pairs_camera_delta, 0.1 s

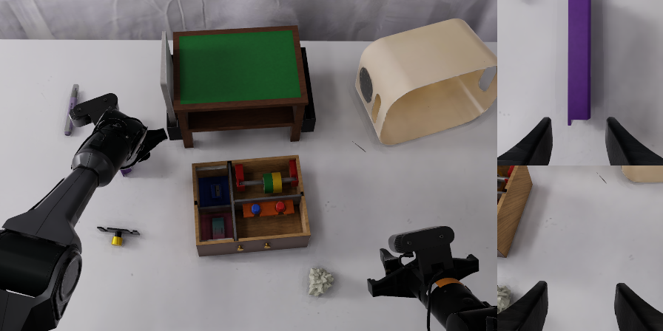R 243 139 864, -17 -29 94, 97 -20 11, 50. L -234 -16 1008, -21 14 97, 89 -37 25, 39. Camera 972, 0 -45 -89

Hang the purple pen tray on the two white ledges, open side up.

R: position x=+0 y=+0 z=+0 grip=+1 | L: position x=-4 y=+1 z=+15 rotation rx=+0.2 ry=+0.1 rz=+0.1 grip=+1
